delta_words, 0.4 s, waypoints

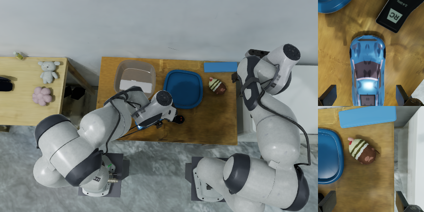R 408 1106 353, -14 99 0, 99 14 -7, 88. L -35 1277 209, -16 98 -7, 43 0 -90, 88. Camera 1358, 0 98 21, 100 0 0

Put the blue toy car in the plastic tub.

R right 0 open 1 L left 7 down 25 near 3 tipaway 0 open 1
